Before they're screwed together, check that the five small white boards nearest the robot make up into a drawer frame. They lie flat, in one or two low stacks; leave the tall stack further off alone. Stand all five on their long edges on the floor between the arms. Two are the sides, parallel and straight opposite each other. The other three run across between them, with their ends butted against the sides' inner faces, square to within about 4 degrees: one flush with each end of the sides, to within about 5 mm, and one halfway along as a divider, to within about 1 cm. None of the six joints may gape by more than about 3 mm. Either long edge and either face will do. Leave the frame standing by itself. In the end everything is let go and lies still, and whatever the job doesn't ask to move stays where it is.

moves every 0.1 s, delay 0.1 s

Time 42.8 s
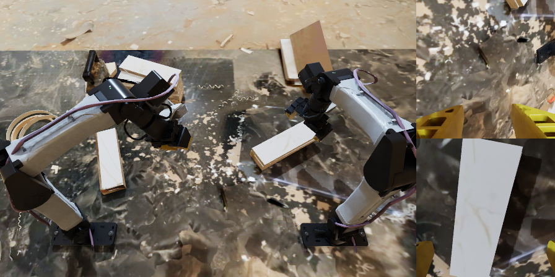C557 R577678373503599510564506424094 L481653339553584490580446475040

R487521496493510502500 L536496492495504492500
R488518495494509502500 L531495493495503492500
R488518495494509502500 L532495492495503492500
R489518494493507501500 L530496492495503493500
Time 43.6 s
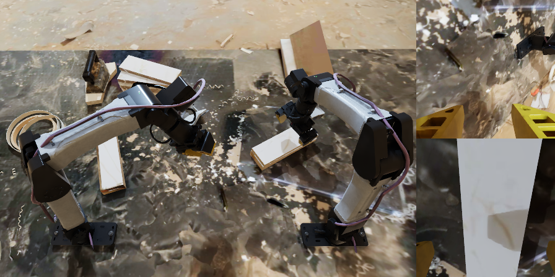C557 R571687375500600504552504415094 L496655335560578481574437475040

R496509492495503500500 L515495496497502495500
R496511492494503500500 L516496495497502496500
R495511492494503500500 L517497495497502496500
R495511491494503499500 L516496494498502496500
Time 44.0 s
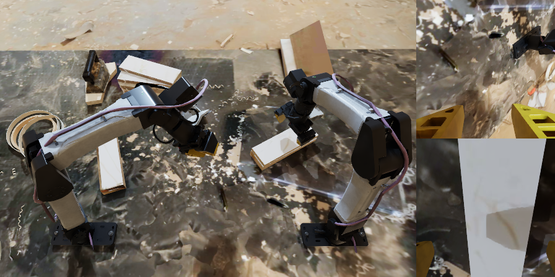C557 R570688375499600504550504413094 L499655335561577479573436475040

R496509491495502499500 L513495495498502496500
R498507491495501499500 L510495497498502496500
R500506491495501499500 L509495498499502497500
R500506490495500499500 L508495498499501497500
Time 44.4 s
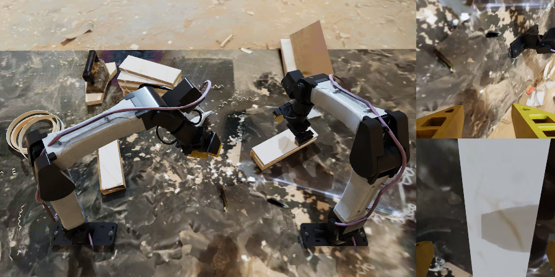C557 R569689375499600504549504413094 L500655334561576478572435475040

R500506490495500499500 L507496498499501497500
R500506490495500499500 L506496498499501498500
R500505491495500499500 L506497498
R501504492496500499500 L505498498
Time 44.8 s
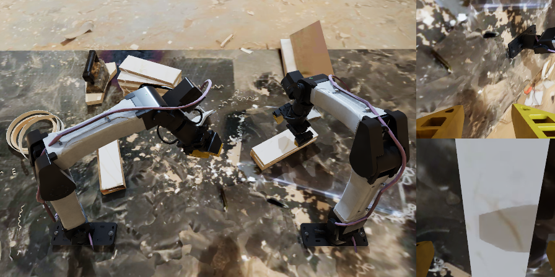C557 R568690374499600502549502413094 L502654334563575478570433475040

R501502494497500499500 L502499498
R501500496
R500500498
hold
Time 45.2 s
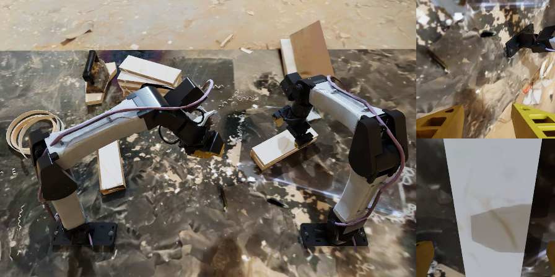C557 R569691373500600499548500413094 L502654334563574477570433475040

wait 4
R501501500
R501503500
R501508500
R501511501
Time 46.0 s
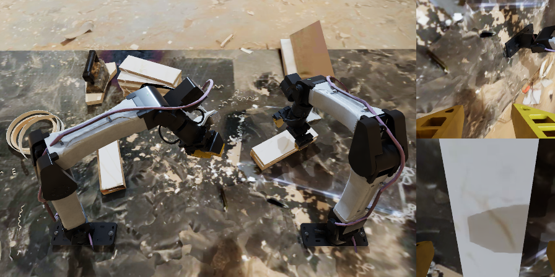C557 R569692372500600498549498413094 L502654334563574477570433475040

R500513503
R500513504
R499513506
R499513506
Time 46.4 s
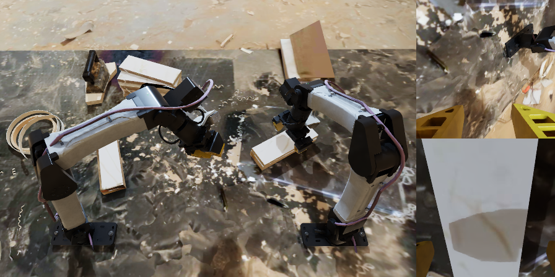C557 R569695371500600497548497413094 L502654334563574477570433475040

R499513506
R499513506
R499512506
R499512507
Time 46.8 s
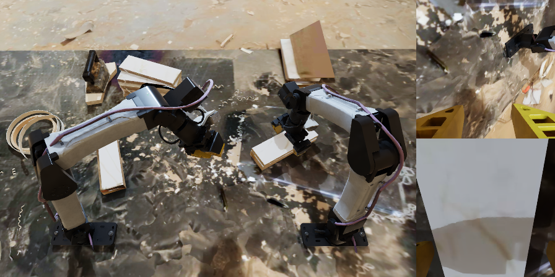C557 R569700371500600497548497413094 L502654334563574477570433475040

R499510507
R499509506
R499505506
R500503505
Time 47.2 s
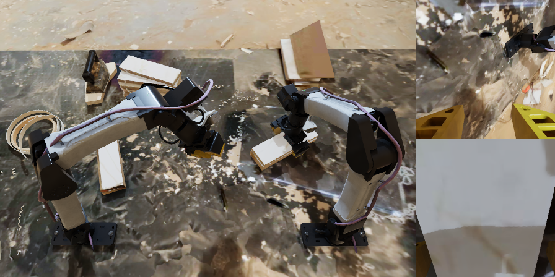C557 R569702371500600498548498413094 L502654334563574477570433475040

R500501505
R500501504
R500501504
R500501504
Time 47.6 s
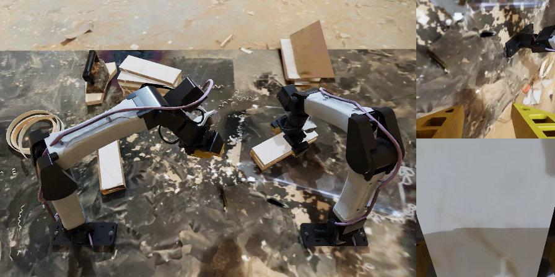C557 R569703371500600498548498413094 L502654333563574477570433475040

R500501503
R501501502
R501501501500501500471
R501500501500501500471
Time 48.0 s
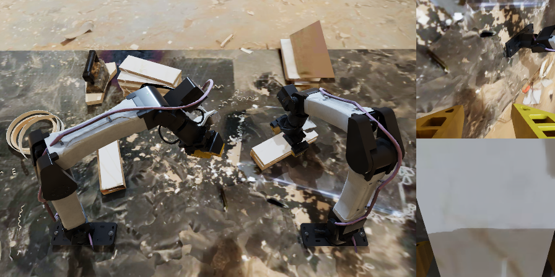C557 R569703372500600499549500413088 L502654333563574477570433475040

R501500501500500500485
R500500501500500500487
R500500500500500500487
R500500500500500500487
R500491500
R500483500
R493471494502498502490
